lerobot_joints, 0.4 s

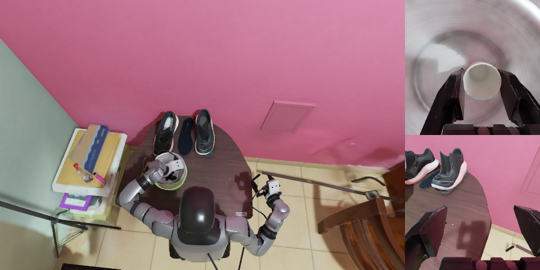R joints 8 -27 -55 -32 28 49 60, 236 -284 189, 89 35 -28, 36 -93 -4, 80. L joints -62 72 -46 -21 -35 66 -52, 270 136 108, 12 -38 -92, -94 -35 2, 38. Camera -105 9 1205, 49 -1 -87, 2 -100 2
{"right_j1.pos": 8.4, "right_j2.pos": -27.1, "right_j3.pos": -55.4, "right_j4.pos": -31.9, "right_j5.pos": 27.6, "right_j6.pos": 49.2, "right_j7.pos": 59.7, "right_grip.pos": 100, "left_j1.pos": -62.3, "left_j2.pos": 72.4, "left_j3.pos": -45.9, "left_j4.pos": -21.4, "left_j5.pos": -34.7, "left_j6.pos": 65.8, "left_j7.pos": -52.2, "left_grip.pos": 47}

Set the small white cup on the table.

{"right_j1.pos": 8.4, "right_j2.pos": -27.1, "right_j3.pos": -55.4, "right_j4.pos": -31.9, "right_j5.pos": 27.6, "right_j6.pos": 49.2, "right_j7.pos": 59.7, "right_grip.pos": 100, "left_j1.pos": -70.2, "left_j2.pos": 74.5, "left_j3.pos": -46.0, "left_j4.pos": -22.5, "left_j5.pos": -35.9, "left_j6.pos": 70.6, "left_j7.pos": -58.0, "left_grip.pos": 30}
